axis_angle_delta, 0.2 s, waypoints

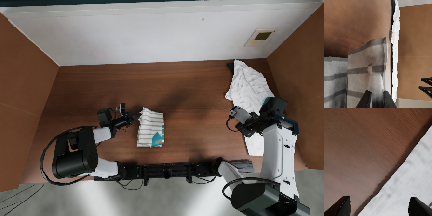R 202 -375 172, 21 -13 -97, 63 -74 24, 49. L 304 155 92, 43 -87 -25, 3 -26 97, 12. Camera 62 26 804, 37 -1 -93, -4 -100 -1

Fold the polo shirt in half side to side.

right position: 0.0 0.0 0.0; rotation: -0.96 0.16 -0.23 0.1; gripper: 5.0
left position: 0.4 0.1 0.4; rotation: 0.46 -0.89 -0.01 1.3; gripper: 0.0
